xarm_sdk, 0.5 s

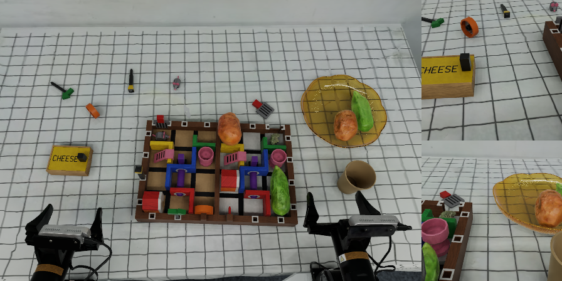R 178 -297 157, 97 -3 -26, -2 -100 4, 102. L 172 281 132, 93 -8 -37, -11 -99 -5, 102. Camera 0 -2 866, 42 -3 -91, -4 -100 2
right.set_servo_cartesian([178.4, -297.2, 156.6, 170.1, -74.9, 8.4])
right.set_gripper_position(850)
left.set_servo_cartesian([171.7, 281.1, 132.2, -171.9, -68.2, -13.7])
left.set_gripper_position(850)

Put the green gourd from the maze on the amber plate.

right.set_servo_cartesian([185.6, -281.0, 162.8, 187.7, -57.4, -6.7])
right.set_gripper_position(511)
